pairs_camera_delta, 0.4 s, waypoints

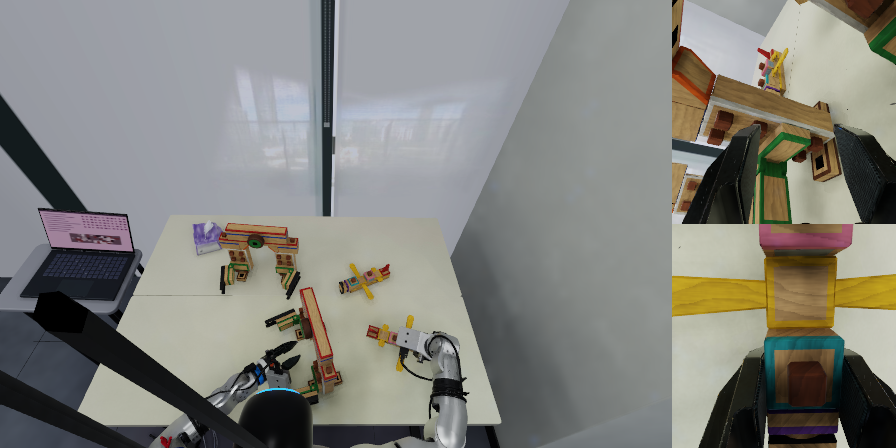R 233 352 932, -17 33 93, 31 -88 37, 31. L -113 353 905, 76 -31 57, 12 93 35, 45. Camera 1000, 2 -68 -73

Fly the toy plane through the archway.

R: position x=+1 y=+42 z=-12 rotation rx=-13.2 ry=+1.9 rz=+10.5 grip=-31 | L: grip=+1
